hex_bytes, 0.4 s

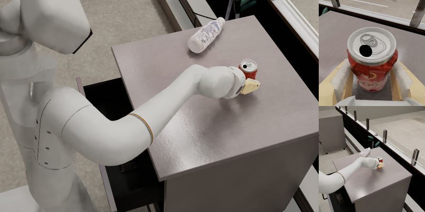R 289 967 887, 61 52 61, 71 0 -71, 64. Camera 1018, 0 78 62, 100 0 0

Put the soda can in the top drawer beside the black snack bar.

8368007DD800800800A8C
